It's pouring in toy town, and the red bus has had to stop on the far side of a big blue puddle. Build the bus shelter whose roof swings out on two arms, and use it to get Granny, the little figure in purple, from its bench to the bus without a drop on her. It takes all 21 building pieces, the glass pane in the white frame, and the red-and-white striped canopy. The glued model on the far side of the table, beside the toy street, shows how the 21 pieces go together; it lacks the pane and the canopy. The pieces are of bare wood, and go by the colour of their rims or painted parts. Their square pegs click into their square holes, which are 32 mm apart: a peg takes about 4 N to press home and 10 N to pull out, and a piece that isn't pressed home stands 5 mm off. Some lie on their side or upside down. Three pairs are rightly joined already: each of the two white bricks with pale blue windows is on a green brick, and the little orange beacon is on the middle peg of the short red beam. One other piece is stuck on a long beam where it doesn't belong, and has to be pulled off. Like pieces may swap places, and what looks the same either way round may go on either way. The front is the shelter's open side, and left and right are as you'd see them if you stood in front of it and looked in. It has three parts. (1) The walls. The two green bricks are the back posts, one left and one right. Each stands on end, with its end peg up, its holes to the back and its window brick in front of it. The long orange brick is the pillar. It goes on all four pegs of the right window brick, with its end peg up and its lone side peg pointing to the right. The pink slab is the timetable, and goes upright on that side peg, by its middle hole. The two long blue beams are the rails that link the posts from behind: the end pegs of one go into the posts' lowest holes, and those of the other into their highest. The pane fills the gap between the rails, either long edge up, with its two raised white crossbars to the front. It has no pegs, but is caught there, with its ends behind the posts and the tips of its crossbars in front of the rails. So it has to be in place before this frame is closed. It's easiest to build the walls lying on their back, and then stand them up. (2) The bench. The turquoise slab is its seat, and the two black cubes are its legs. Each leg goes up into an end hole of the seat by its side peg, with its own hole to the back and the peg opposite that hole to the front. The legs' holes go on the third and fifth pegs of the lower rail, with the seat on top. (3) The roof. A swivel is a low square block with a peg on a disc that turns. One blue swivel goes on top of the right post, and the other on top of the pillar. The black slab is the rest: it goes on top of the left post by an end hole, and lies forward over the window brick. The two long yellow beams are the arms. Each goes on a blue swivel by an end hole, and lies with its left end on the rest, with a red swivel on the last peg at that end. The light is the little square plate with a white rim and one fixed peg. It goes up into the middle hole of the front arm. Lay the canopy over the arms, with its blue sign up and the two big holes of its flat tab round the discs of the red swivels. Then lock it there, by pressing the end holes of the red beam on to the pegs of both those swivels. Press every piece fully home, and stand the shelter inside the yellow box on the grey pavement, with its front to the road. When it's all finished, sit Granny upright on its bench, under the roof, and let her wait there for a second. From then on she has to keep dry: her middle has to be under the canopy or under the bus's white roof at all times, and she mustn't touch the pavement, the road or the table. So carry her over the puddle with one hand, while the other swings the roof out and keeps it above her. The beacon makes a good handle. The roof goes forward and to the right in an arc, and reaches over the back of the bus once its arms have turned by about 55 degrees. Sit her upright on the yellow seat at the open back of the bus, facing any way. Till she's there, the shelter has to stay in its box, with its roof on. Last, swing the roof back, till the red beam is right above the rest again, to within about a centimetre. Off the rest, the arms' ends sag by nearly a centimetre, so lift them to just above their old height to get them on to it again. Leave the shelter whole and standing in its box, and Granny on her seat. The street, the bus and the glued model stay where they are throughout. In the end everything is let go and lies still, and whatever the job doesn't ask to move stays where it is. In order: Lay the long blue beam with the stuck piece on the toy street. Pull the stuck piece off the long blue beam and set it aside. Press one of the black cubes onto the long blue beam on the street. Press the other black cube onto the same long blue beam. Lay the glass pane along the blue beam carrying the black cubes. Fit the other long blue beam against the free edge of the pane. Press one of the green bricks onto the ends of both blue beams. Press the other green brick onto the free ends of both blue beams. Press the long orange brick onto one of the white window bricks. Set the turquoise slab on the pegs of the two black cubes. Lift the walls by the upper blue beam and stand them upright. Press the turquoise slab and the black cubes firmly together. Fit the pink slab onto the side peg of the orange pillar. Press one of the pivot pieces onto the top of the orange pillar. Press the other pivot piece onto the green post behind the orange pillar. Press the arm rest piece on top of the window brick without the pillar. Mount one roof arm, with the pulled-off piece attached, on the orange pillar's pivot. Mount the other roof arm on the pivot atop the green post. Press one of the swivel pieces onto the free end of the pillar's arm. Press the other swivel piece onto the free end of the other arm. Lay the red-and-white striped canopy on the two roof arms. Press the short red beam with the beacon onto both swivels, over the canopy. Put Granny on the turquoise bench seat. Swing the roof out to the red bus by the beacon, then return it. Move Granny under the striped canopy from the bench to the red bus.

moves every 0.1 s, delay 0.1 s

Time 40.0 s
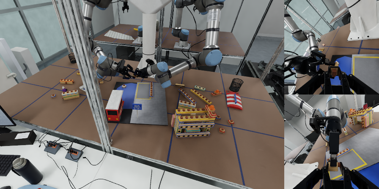C539 R485672522585552506474551418043 L484671524433554552570568520032

R501500500500500500514
R501500500500500500514
R501500500500500500514
R501500500500500500513
hold
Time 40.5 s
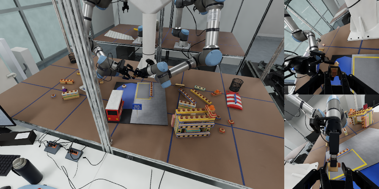C539 R485672522585552506474551418057 L484671524433554552570568520032

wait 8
R494496500 L502502500501498499490
R488492499 L504503500501496497490
R475485498 L509508501501490492490
R463478497 L514511503502485488490
R459479498502503501500 L520516504502478483490
R458483500503506502500 L526520505503473478490
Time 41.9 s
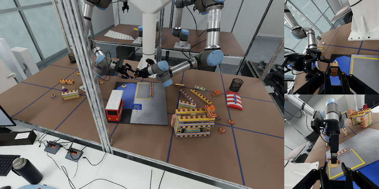C539 R480669522585552506475552418056 L485672524433557547572564525032

R459492505507513504500 L531524505503467474490
R460501508510518505500 L536526505503463471490
R456509513514527508500 L539528506503460468490
R451515517518534510500 L541529506503459467490
R445520522521540511500 L542529507504458466490
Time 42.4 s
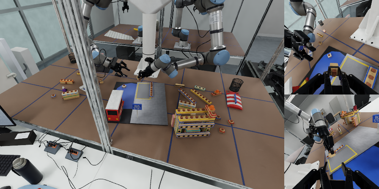C539 R468667524583555498461556427056 L494679525438573527573543553032

R440524526524545513500 L543529507504457466490
R436526529526548513500 L544529507504457466490
R434527530527550514500 L544529507503457466490
R432527531527551514500 L543528507503458467490
R431527531527551515500 L542527507503459468490
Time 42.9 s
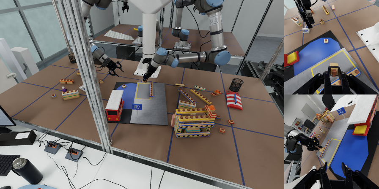C539 R451674531570568478429563469056 L506688527460592507553517583032

R431527532527551515500 L537524507503463471490
R431527532527551515500 L534521507502466473490
R431527532528551515500 L528518506502472477490
R431527532528552515500 L524515506502476481490
R431527533527552515500 L517511505501482486490
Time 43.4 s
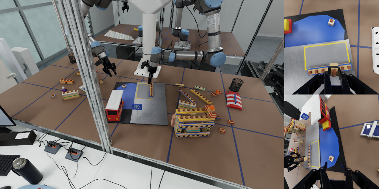C539 R431683541543585470419551528056 L517695529488599500522503598032

R431527533527552515500 L513509504501486489490
R432526533526550514500 L509507502501491493490
R435525532526549514500 L505505502500494495490
R440523530523544513500 L503503501500497497490
R445520527521541512500 L501503501
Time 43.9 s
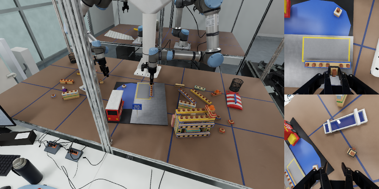C539 R411691551516597481441525577056 L521697529499600500508501600032

R454517523518534510500 L500502501
R461514519515529508500
R470510514512522506500
R477508510509517504500
R485505506506511503500
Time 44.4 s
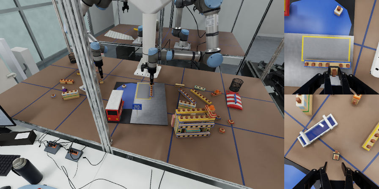C539 R398696557502600496470504595056 L521698530500600499507501600032

R491503504503507502500
R494502502502504501500
R497501500
R497501500
R498500499
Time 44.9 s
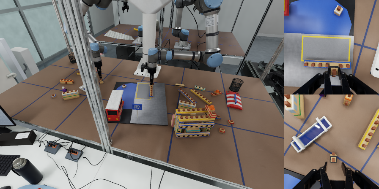C539 R396697559500600500477500597056 L521698530500600499507501600032

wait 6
L502502500
L503505501501501498490
L504506501
L504507502501501497490
L503506502501501497490
L502504501
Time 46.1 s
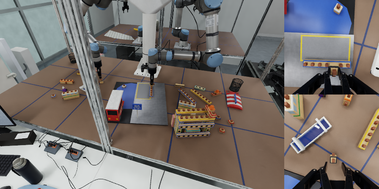C539 R395697559500600500478500597056 L522699530502600500508500600032

L501503501
L500502501
hold
hold
hold
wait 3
